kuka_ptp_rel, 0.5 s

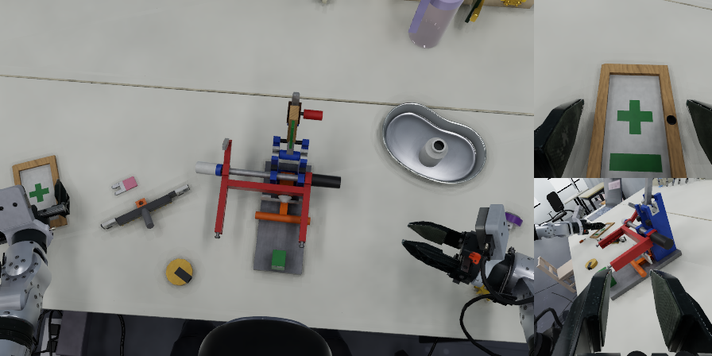R joints 0 -88 19 4 91 0 70, 232 -190 142, 37 92 -11, 80 -37 -47, 31. L joints 3 72 -13 9 -81 1 12, 297 389 28, 83 28 -48, 33 -94 1, 81. Camera 68 2 925, 29 1 -96, 5 -100 0

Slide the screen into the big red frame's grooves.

R: PTP_REL {A1 0.24, A2 0.05, A3 -0.65, A4 0.00, A5 -0.06, A6 0.26, A7 -0.15}
R: GRIP(31.9)
L: PTP_REL {A1 0.12, A2 -0.11, A3 0.19, A4 -0.06, A5 0.16, A6 0.03, A7 -0.01}
L: GRIP(81.5)
